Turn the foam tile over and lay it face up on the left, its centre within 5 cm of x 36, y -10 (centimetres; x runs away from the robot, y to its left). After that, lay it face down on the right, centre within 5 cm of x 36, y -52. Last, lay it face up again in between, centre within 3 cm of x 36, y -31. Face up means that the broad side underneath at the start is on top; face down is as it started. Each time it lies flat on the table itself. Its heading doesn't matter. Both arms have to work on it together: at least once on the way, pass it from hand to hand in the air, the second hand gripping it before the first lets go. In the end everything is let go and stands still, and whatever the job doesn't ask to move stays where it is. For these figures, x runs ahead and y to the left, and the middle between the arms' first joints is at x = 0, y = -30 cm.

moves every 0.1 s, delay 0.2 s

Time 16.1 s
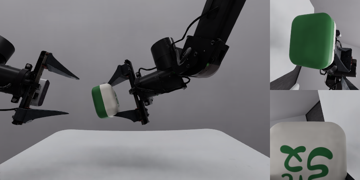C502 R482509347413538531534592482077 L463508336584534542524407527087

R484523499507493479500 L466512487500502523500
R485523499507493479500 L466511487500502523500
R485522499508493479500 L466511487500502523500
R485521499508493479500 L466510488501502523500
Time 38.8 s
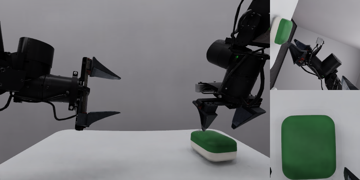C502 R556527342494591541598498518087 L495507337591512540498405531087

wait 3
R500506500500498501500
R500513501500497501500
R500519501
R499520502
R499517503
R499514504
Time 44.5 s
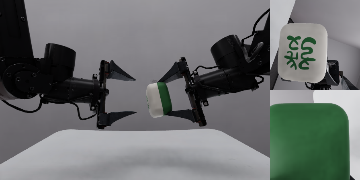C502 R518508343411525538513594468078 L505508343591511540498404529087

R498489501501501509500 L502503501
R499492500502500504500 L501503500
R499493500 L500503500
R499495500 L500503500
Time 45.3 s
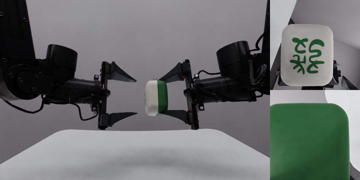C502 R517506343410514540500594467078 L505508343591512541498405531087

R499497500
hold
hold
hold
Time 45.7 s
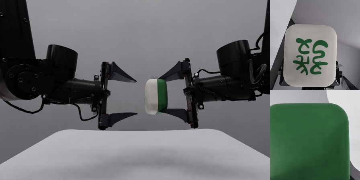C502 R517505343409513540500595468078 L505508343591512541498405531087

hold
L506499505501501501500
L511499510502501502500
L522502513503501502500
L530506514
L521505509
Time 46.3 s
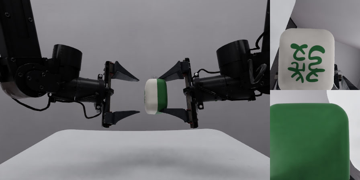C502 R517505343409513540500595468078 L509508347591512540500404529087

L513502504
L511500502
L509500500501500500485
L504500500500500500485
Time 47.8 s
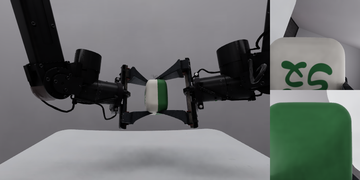C502 R517505343409513540500595468087 L517510349591514540501405530077

L500498500
R505500498 L499498500
R511499495 L498498499
R523497490 L496499498
R532496487 L493499498
R523499491 L495500499
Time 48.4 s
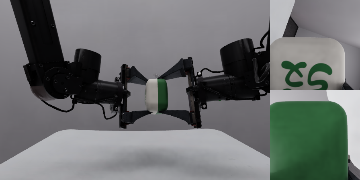C502 R521504341409513540500595468087 L517509349591513540501404529077

R518501493 L495500499502501503500
R520502493 L495500499503502505500
R523503496 L496503498504503511500
R521504498 L496507499505504516500
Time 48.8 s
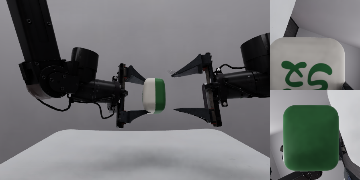C502 R530502338409512541499595470087 L515509348591514539503404528077

R524505499 L496510500506505519500
R527504500 L495513499506506521500
R526504500 L494518499506506522500
R523504499 L494520500507506523500
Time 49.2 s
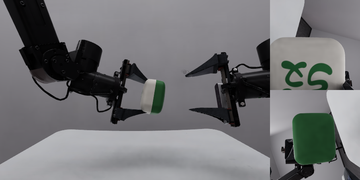C502 R539503339410512541499595469087 L514512348589530535524405521077

R517503499 L493521500507506523500
R513503498 L494521498507506522500
R508503498 L494521498507506522500
R505503498 L494520498507506522500
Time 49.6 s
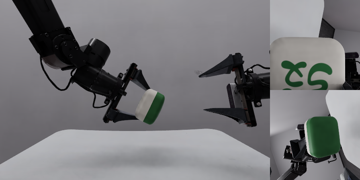C502 R547503339410513541500595469087 L511519348580551532550414510077

R502502498 L493520499507507522500
R501501499 L492522499507507523500
R500501499 L492524498506506523500
L492524498506506523500
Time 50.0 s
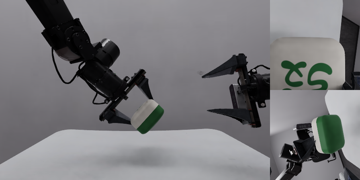C502 R548503339409513540500595469087 L509525349567567532571430497077

R500502499 L492523498506506523500
R500502499 L491522499506506523500
L491521499506506523500
L491521499506506523500
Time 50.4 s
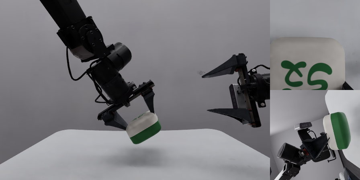C502 R548503339409513540500595469087 L506532349550580534586452486077

L491521499506506523500
L491520499506506521500
L492514499504504515500
L493511500503503513500
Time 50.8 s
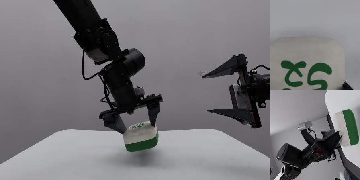C502 R548503339409513540500595469087 L504538349532587537594476476077

L494510501503502513500
L494512500503503513500
L493510498501502510500
L493509499501501509500
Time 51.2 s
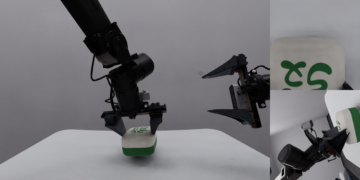C502 R548503339409513540500595469087 L503541349522589540595490471077

L494509500502501508500
L495508499501501507500
L495506499500501505500
L495505500500500503500
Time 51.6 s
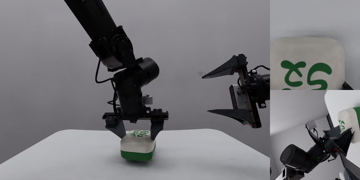C502 R548504339409513540500595469087 L502543349517590541595496470077

L495505500500500503514
L495504500500500503511
L495504500500500503507
L494504499500500503500
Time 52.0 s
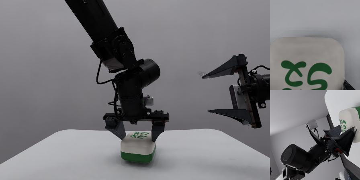C502 R548504339409513540500595468087 L502543350517589542595497469086

L495504499500500503500
L495503499
L496503499
L497502499
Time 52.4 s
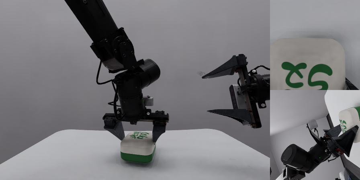C502 R548504339409513540500595468087 L502544350516589542595498469087

L497502499
L498501499
hold
hold
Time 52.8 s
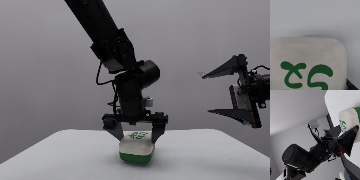C502 R548504339409513540500595468087 L501544349515590542595499469087

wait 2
L500498500
L500495500
L500490500
L501484501
L501471499
L501460497
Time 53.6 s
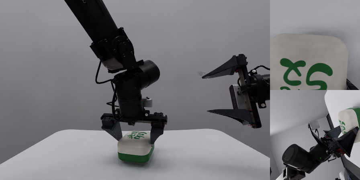C502 R548504339409513540500595468087 L500543349513590541595500469087

L500455490
L499456484
L499468485
L499479490
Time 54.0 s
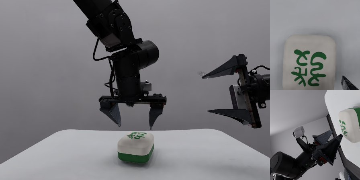C502 R548504339409513540500595468087 L499528346514590542595500468087

L500490495
L502493498
L503495500
L503495500
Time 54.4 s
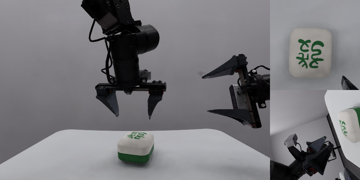C502 R548504339409513540500595468087 L498524343513590541595501468087

L503495501
L503495500
L503496500
L502497500
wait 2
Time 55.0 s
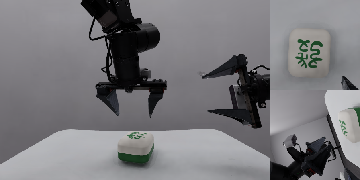C502 R548504339409513540500595468087 L499523343514590542595500468087

hold
hold
hold
hold
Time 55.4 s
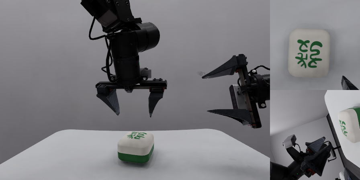C502 R548504339409513540500595468087 L499523343514590542595500468087

hold
hold
hold
hold
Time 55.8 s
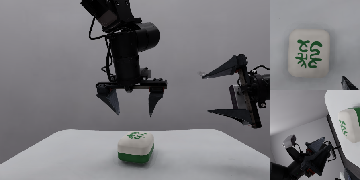C502 R548504339409513540500595468087 L499523343514590542595500468087

hold
hold
hold
hold
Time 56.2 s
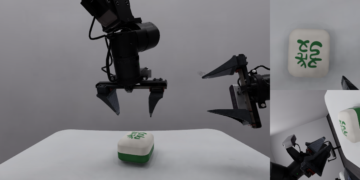C502 R548504339409513540500595468087 L499523343514590542595500468087

done
